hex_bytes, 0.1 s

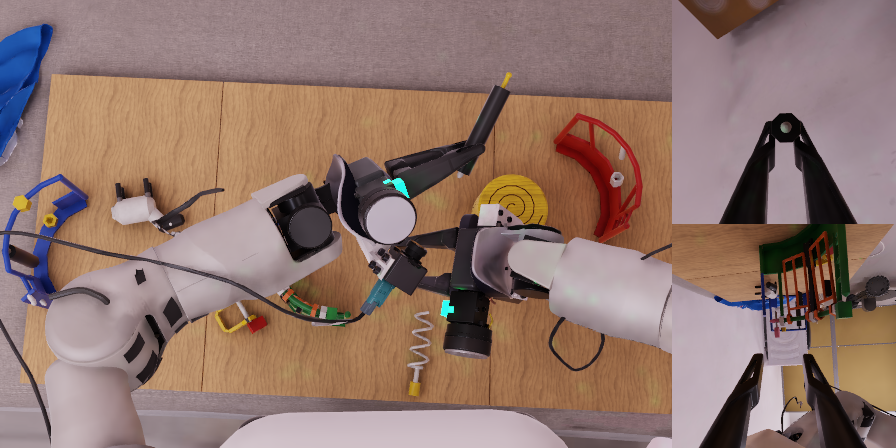R 58 895 122, -81 58 11, -19 -6 -98, 27. L 108 771 195, 92 1 40, -20 87 44, 13. Camera 1058, 0 98 18, 100 0 0

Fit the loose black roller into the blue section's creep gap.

8008008008008008005817DE8137E482F79F737FFF
